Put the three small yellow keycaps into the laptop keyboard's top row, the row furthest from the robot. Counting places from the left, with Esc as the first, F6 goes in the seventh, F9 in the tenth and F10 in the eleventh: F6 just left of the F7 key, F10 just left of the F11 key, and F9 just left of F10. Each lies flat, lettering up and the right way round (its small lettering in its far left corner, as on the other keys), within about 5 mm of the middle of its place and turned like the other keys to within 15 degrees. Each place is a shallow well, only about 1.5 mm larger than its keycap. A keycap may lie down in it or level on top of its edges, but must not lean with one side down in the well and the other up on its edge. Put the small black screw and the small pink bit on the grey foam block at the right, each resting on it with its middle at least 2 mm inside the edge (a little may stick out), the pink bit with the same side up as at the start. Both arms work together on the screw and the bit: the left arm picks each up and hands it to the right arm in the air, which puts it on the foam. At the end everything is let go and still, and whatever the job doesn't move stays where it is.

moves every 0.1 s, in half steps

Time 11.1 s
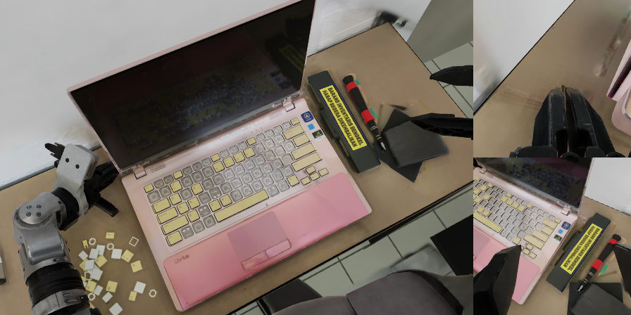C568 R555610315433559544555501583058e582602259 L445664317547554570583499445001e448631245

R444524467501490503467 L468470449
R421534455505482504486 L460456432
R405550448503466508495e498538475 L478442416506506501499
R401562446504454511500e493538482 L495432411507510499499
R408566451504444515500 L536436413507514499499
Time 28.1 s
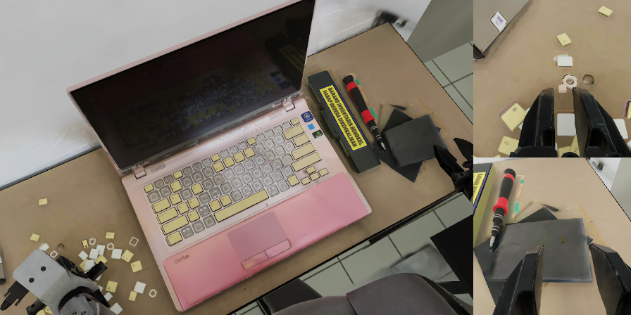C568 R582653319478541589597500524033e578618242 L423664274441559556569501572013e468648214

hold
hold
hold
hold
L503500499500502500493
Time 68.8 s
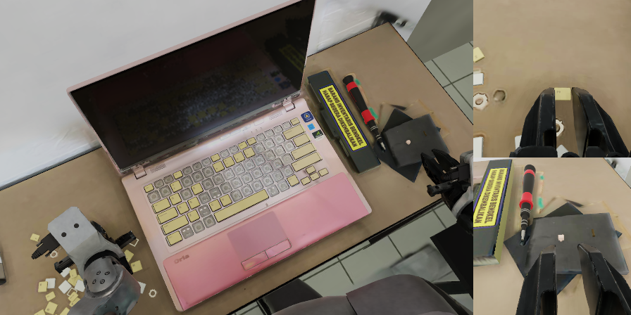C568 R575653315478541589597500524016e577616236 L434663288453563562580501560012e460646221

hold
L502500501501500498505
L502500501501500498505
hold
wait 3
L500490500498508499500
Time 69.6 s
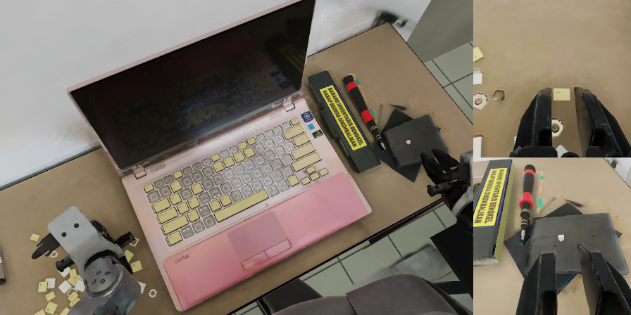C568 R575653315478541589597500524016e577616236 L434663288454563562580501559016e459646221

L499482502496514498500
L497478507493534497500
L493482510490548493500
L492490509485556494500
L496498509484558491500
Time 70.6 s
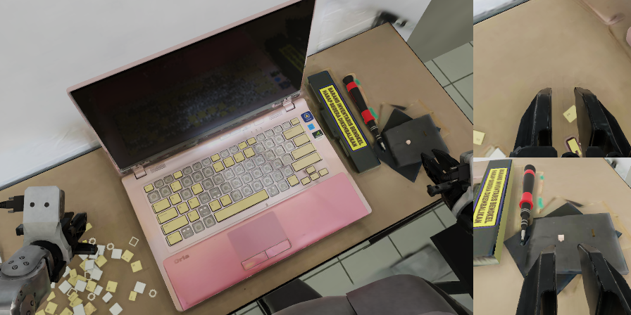C568 R575653315478541589597500524016e577616236 L432659294503575566600500495016e436627222

L488504502488550502500
L487502499491552505500
L487502494491556505500
L487502490495558507500
L487500485497560507500
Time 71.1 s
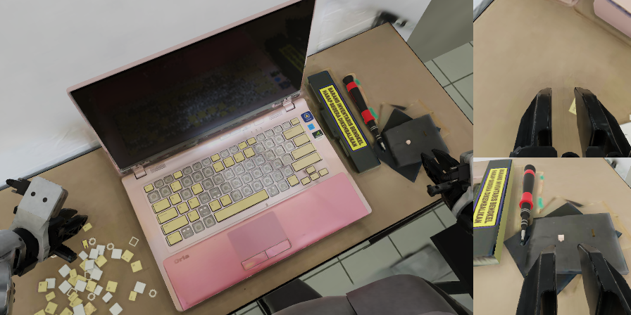C568 R575653315478541589597500524016e577616236 L433661294532580551586499449016e432618227

L489498480499558506500
L492494479500558504500
L495494481504548502500
L495494482504538500500
L491492490504522500500
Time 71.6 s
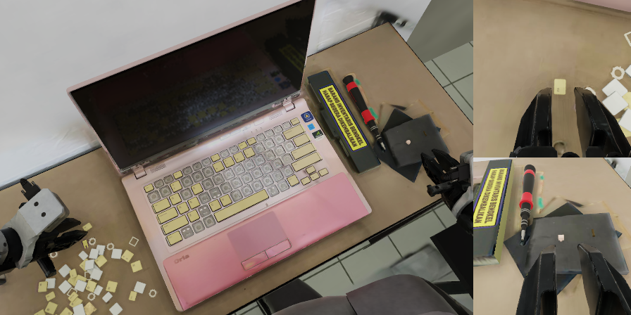C568 R575653315478541589597500524016e577616236 L434662289549580535560498420016e432617230

L490490498504510502500
L490490502
L491490505
L489488506
L489488506
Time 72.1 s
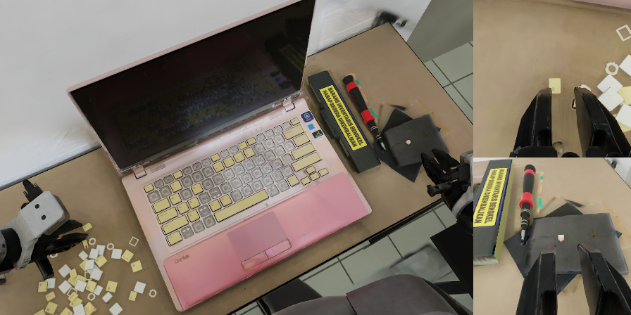C568 R575653315478541589597500524016e577616236 L435662289550580533557498418016e432617231

L489490506
L489490506
L489488506
L489488506
L489488506
L487490505
L486490507
L489490506
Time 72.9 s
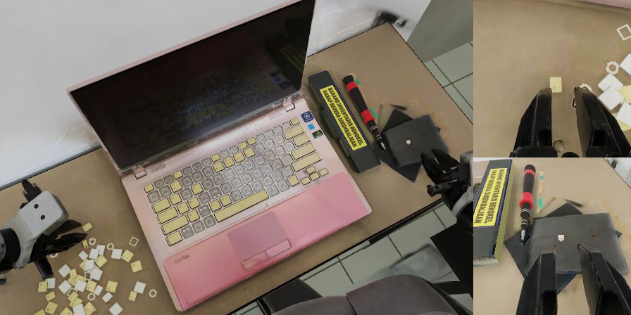C568 R575653315478541589597500524016e577616236 L434662289550580533557499418016e432617231

L491490507
L493492506
L493492506
L493492506
L493492506
L493492506
L494492504
L497494503
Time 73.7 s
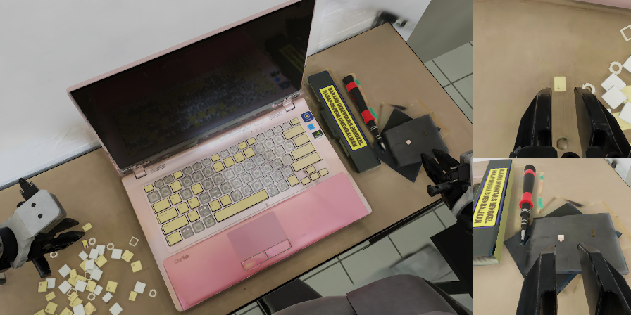C568 R575653315478541589597500524016e577616236 L433661289549580534558499418016e432617231

L497496501
L497498501
hold
L497498501
hold
L499500502
L501504503
L505510504
L510516507
L511520505
L508522501
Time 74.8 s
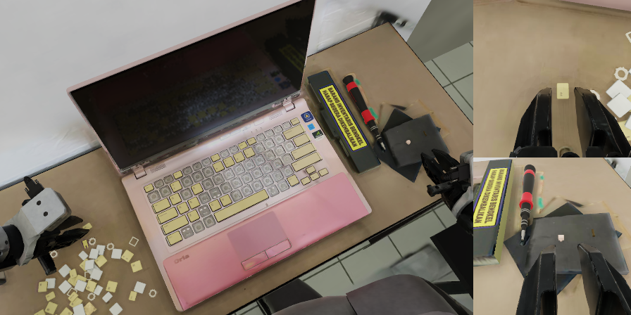C568 R575653315478541589597500524016e577616236 L435662291549580535558500418016e433617232

L504518500
L503512499
L503508497
L503506497
L503506497
L503506497
L503506497
L503506497
L503506497
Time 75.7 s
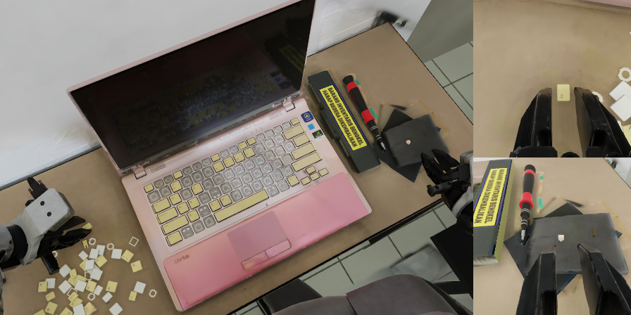C568 R575653315478541589597500524016e577616236 L435664291549580535558500418016e433618232

L502504496
hold
hold
hold
L500502500500500500491
L500502500500500500491
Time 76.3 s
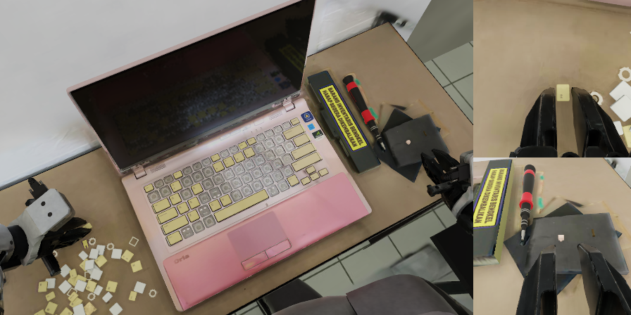C568 R575653315478541589597500524016e577616236 L435664291549580535558500418010e433618232

hold
hold
L501498498
L500494500
L500494500
L498494499
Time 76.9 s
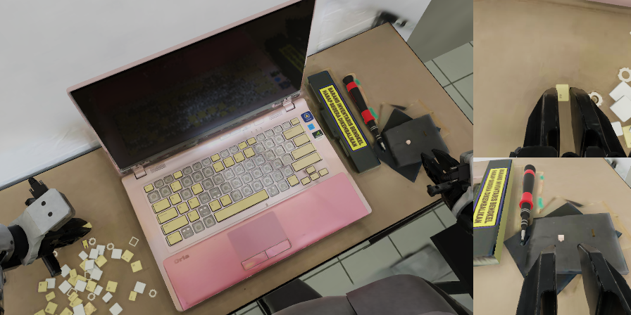C568 R575653315478541589597500524016e577616236 L435664291549580535558500419008e433618232

L499494502
L499494502
L499494502
L499494502
L499494502
L499494502
L499494502
L499494502
L499494502
L499494502
L499496502
L499496502
L499496502
L499496502
L499496502
L499496502
L499496502
L499496502
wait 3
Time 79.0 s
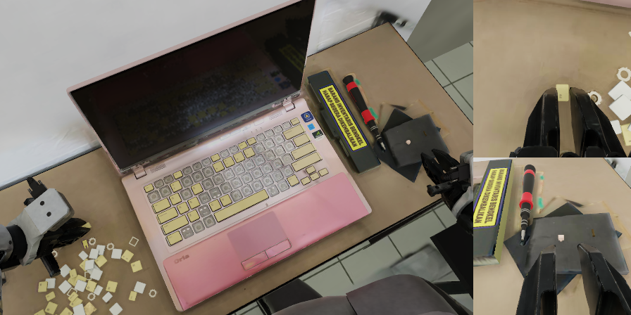C568 R575653315478541589597500524016e577616236 L435663291549580535558500419008e433617232

hold
L500482500
L500464500502502501500
L514438502506518502500
L531422505510532507500
L555440509516548509500
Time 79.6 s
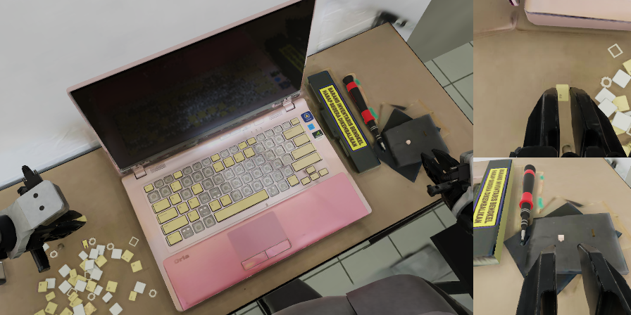C568 R575653315478541589597500524016e577616236 L438652292551580532547506412009e431614232

L569466512520558509500
L593490527518550508500
L607502540516536509500
L614506549512514507500
L611508555507498505500
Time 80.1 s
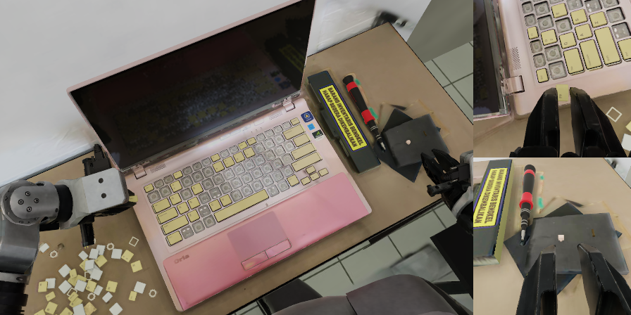C568 R575653315478541589597500524016e577616236 L460649299556578527521519404009e434614239

L608508558503484503500
L603510560501478503500
L600514561501474503500
L595518563498472504500
L590524565498476504500
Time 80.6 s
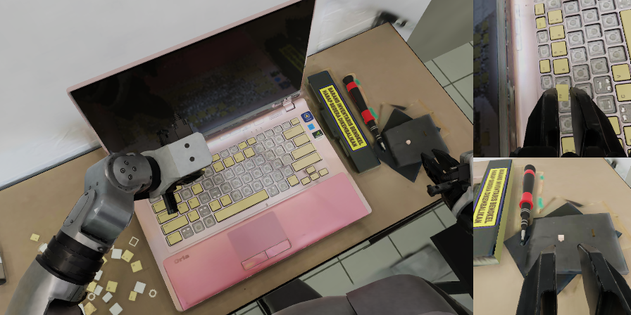C568 R575653315478541589597500524016e577616236 L485651312552578535534519408009e445617252

L575532568498476506500
L550534556499482506500
L537530545500488504500
L514522528502494505500
L508512517
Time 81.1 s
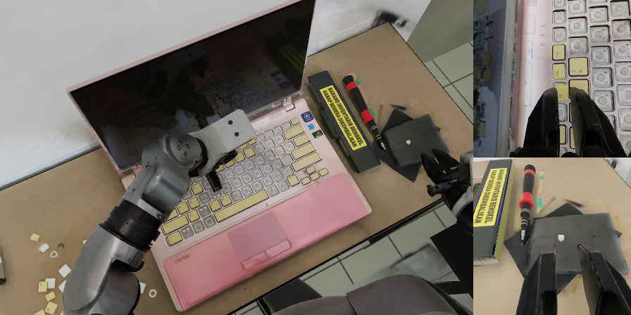C568 R575653315478541589597500524016e577616236 L496656322548579539543518411009e458618261

L500506509
L505502504
L506500502
L506500502
L506500502
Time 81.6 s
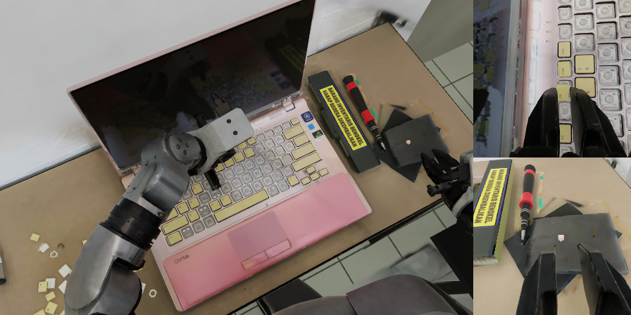C568 R575653315478541589597500524016e577616236 L495657323547579539543518412009e459618261

L506500502
L506500501
L506500501
L506500501
L508500501
L508500501
L506500501
L506500501
L506500501
L506500501
L506500501
L506500501
L508500501
L506500501
L506500501
L506500501
L506500501
L506500501
L506500501
L506500501
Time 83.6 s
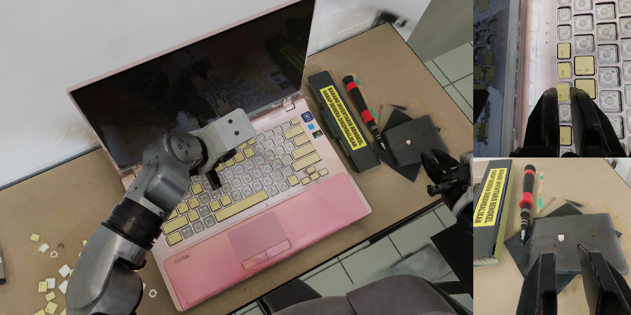C568 R575653315478541589597500524016e577616236 L496657323546579540543519412009e459618261

L504500500
hold
hold
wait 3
L501502498
L501504498
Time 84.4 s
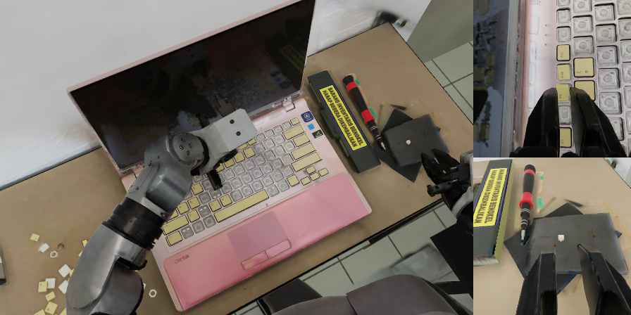C568 R575653315478541589597500524016e577616236 L496657323546579540542520412009e459618261

L501504498
L501504498
hold
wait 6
L500500500501500498508
L500500500501500498508
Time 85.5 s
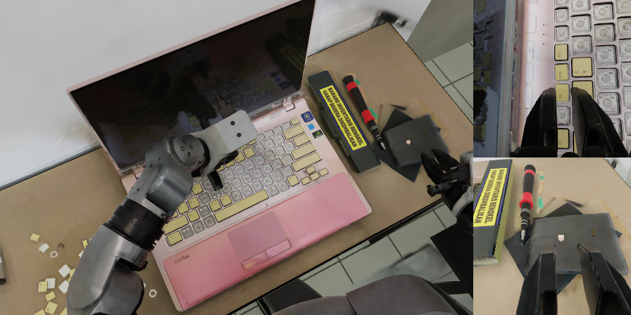C568 R575653315478541589597500524016e577616236 L496657322546579540542520411013e459619261

L500500500500500500506
hold
hold
hold
L493486495501498498500
L488474488
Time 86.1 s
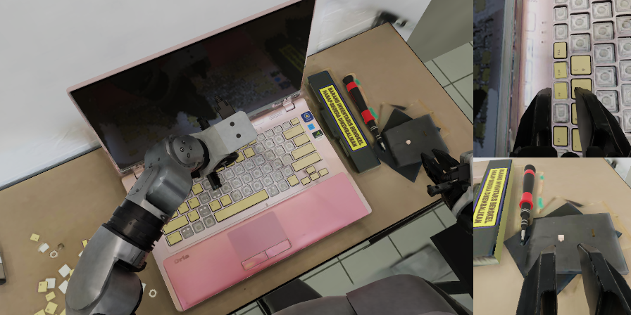C568 R575653315478541589597500524016e577616236 L495656322546579540542520412016e457619260

L462460473504494491500
L435458459506488485500
L411460448511486479500
L403462447515486476500
L393468449517482475500
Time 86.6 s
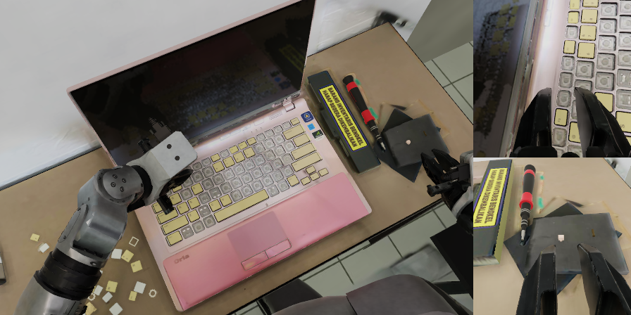C568 R575653315478541589597500524016e577616236 L474652312547573550556519419016e442622245

L392468453520480474500
L392470457522468475500
L393474460523456477500
L405478463521442481500
L410480467520434485500
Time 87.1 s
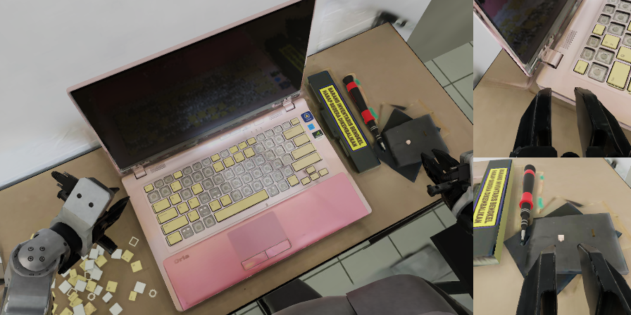C568 R575653315478541589597500524016e577616236 L450651300537560571581516444016e435626222

L422482473516430487500
L426486474513428490500
L436492477510426491500
L443496475510426491500
L449498476509426493500
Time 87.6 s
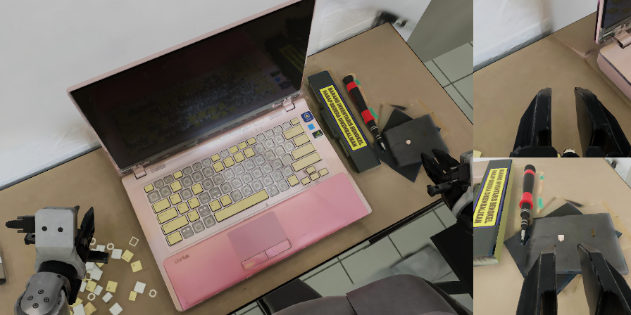C568 R575653315478541589597500524016e577616236 L436652293496551586599511497016e441633212

L450502474506426496500e556556501
L455506474504426495500e563558516
L454512469502426496500
L451516468499426497500
L453516469498426495500
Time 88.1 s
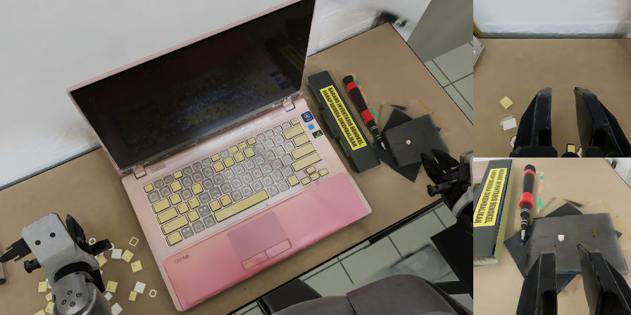C568 R575653315478541589597500524016e577616236 L427653288453549573586504552016e455644217

L456520470495424491500
L454524469491424490500
L455530472485430480500
L455532474481436472500
L468534479479456467500
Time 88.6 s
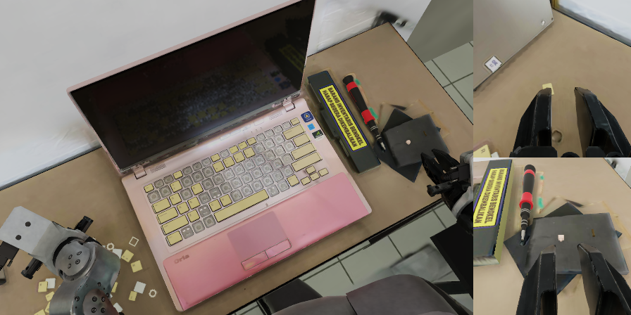C568 R575653315478541589597500524016e577616236 L418656284430561537547499588016e465646233

L482536486479476467500
L495526491486492477500
L502520496491498485500
L506510501496502494500
L508504506
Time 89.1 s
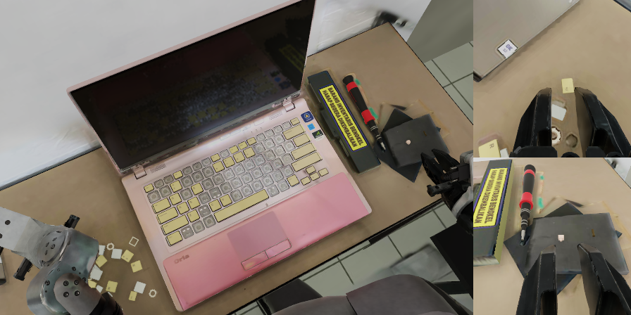C568 R575653315478541589597500524016e577616236 L415661281437573525538501593016e464643239

L508500508
L508498508
L508498508
L508498508
L507498509
L507498509
L507498509
L508498508
L508496508
L506498507
L506498507
L506498507
L504498506
L504498506
L505498504
L505498504
L504498506
L504498506
L505498504
L505498504
L505498504
L504498506
L504498506
L504502506
L501504507
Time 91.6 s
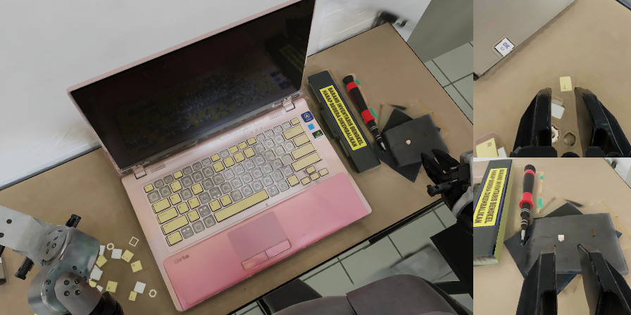C568 R575653315478541589597500524016e577616236 L416661282437573526538501592016e464643239

L496510509
L492516509
L492516508
L495516507
L498510506
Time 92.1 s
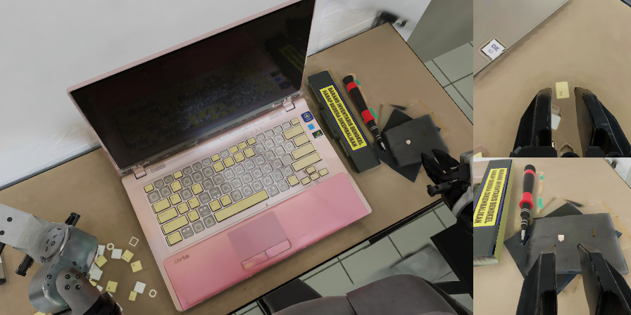C568 R575653315478541589597500524016e577616236 L414664283437573526539500592016e463643239

L498508504
L502506501
L502506501
L504506500
L504506500
L504506500
L504506500
L504506500
L504506500
L504506500
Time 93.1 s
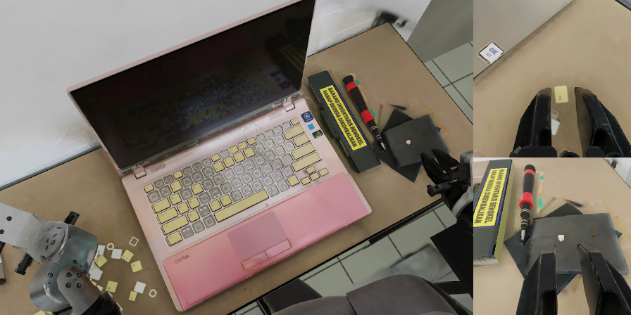C568 R575653315478541589597500524016e577616236 L414664284437573526539500592016e462643239

L504504500
L504504500
L503504499
L503504499
L503504499
L503504499
L503504499
L503504499
L503502499499502497491
L501502498499502497491
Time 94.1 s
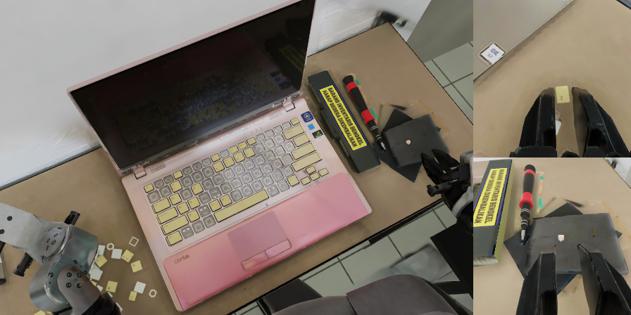C568 R575653315478541589597500524016e577616236 L413664283436573526539501592011e462643238

L502502501499502497495
L503500503
L503498503
L503494503
L503494503
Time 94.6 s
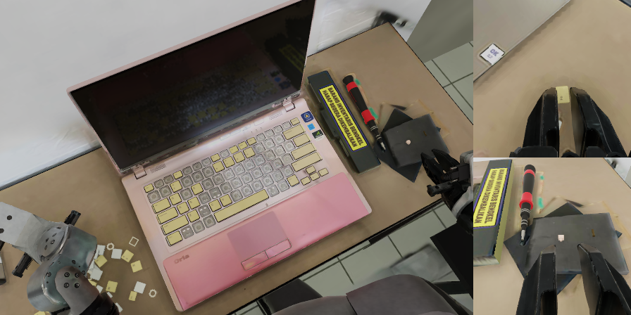C568 R575653315478541589597500524016e577616236 L414664283437573526540502592009e462643239

L501494503
L500496504
L500496504
L500496504
L501494503
L501494503
L501496503
L500496504
L500494504
L499496502
L499496502
L501496503
L501494503
L499494502
L501496503
L500496504
L500496504
L499496502
L499496502
L499496502
L499496502
L499496502
L499496502
L499496502
L503484503507502509500
L506472502510504517500
L515450505514518532500
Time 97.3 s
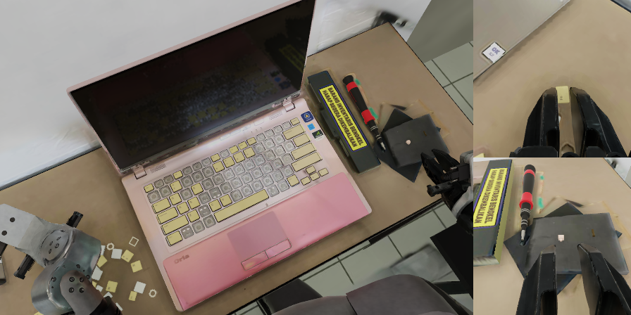C568 R575653315478541589597500524016e577616236 L415662283435570530542501591009e462644236

L524434510517532542500
L538436519515552541500
L546442524513564536500
L553460528507572525500
L558472527504574517500
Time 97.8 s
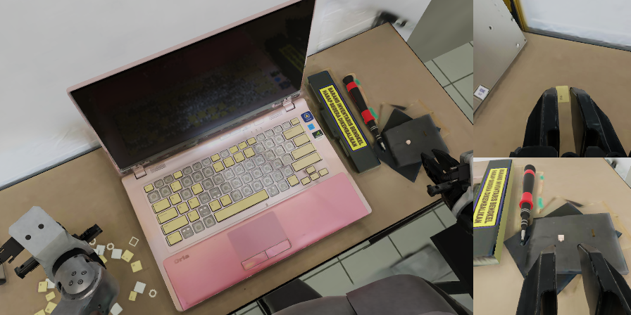C568 R575653315478541589597500524016e577616236 L421652286436550559571508570009e459646224

L558482527499574513500
L557488525498574510500
L555492524496572509500
L555494524496572509500
L555494524496570509500
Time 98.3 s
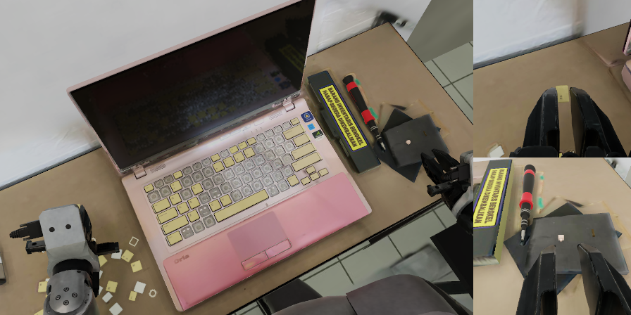C568 R575653315478541589597500524016e577616236 L435650294480549585598517513009e445637215

L549494523495568511500
L552496525495568511500
L554496526495568511500
L559498525494568513500
L561498526491568516500
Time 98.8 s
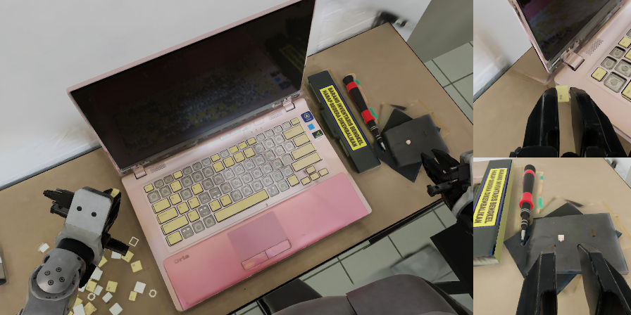C568 R575653315478541589597500524016e577616236 L451649301524553581588523458009e437628220

L569502528488566519500
L573506527485564520500
L583512530484560521500
L584516532483556523500
L585524539485550524500
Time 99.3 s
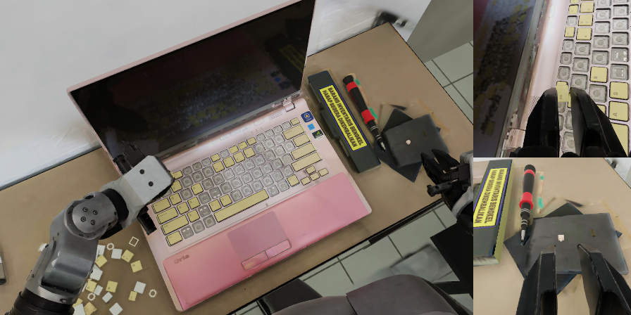C568 R575653315478541589597500524016e577616236 L473650308551567554551526418009e438623238

L580528548488542523500
L556530546493526517500
L536528544497514512500
L505518533501502507500
L498504525
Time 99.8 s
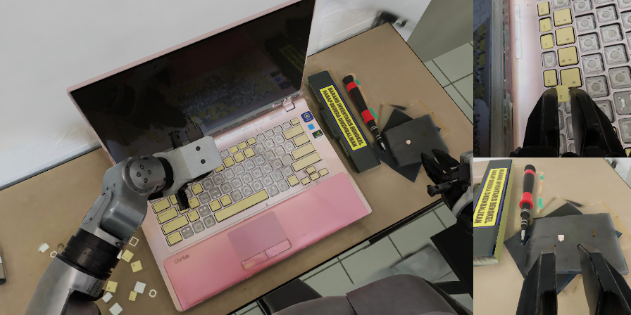C568 R575653315478541589597500524016e577616236 L486657315553575539532525409009e447621253

L490494518
L492492514
L491492511
L491490511
L491490511
L491490511
L491490511
L491490511
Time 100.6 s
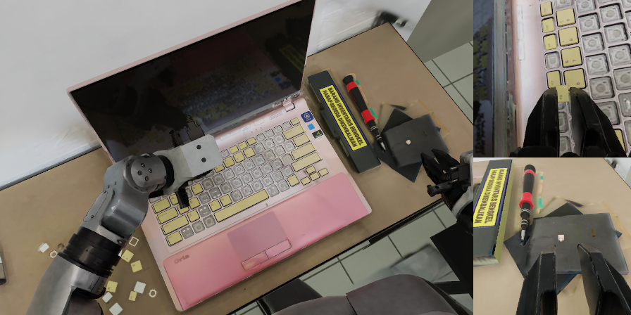C568 R575653315478541589597500524016e577616236 L486657316553575540532526409009e448621253

L492492509
L495492507
L498492504
L498494504
L498494504
L498494504
L498494504
L501494503
L501494503
L501494503
L501494503
L501494503
L501494503
L501494503
L501494503
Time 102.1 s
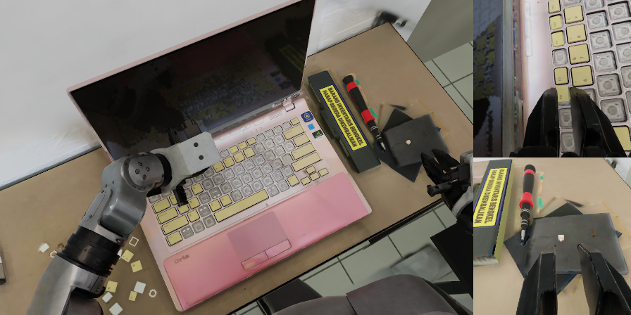C568 R575653315478541589597500524016e577616236 L485657317552575541534527410009e448621253

L499496502
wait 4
L498498499498496499500
L497498497494492498500
L497498497494492498500
L500498496494492498500
